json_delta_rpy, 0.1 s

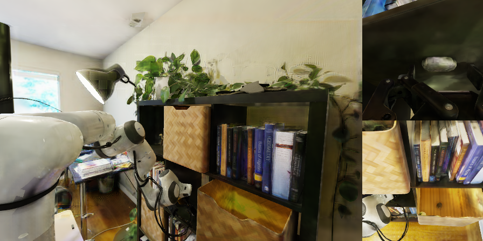R 714 93 16, 53 -21 -82, 35 94 -1, 83. Camera 16 -450 653, 72 69 -7, 69 -73 2

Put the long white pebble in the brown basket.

{}
